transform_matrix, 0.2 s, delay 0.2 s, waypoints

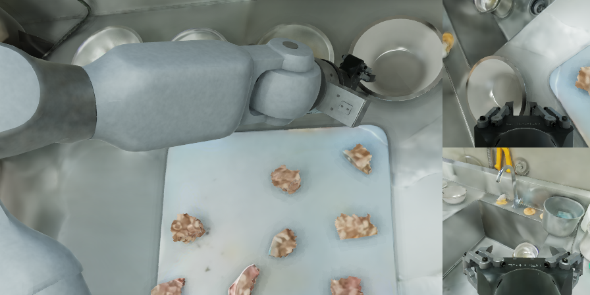R 309 -591 240, 72 38 -57, 48 -88 2, 102. L 540 58 57, 37 -32 -87, -75 45 -49, 25. Camera 153 11 873, 31 33 -89, 10 -95 -31
right matrix: 0.495 0.479 0.725 0.309 0.290 -0.878 0.382 -0.591 0.819 0.021 -0.573 0.240; gripper: 0.102
left matrix: -0.551 -0.746 0.374 0.540 -0.832 0.455 -0.318 0.058 0.067 -0.486 -0.871 0.057; gripper: 0.025

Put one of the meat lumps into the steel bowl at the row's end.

left matrix: -0.552 -0.746 0.372 0.530 -0.831 0.458 -0.314 0.063 0.064 -0.483 -0.873 0.068; gripper: 0.026
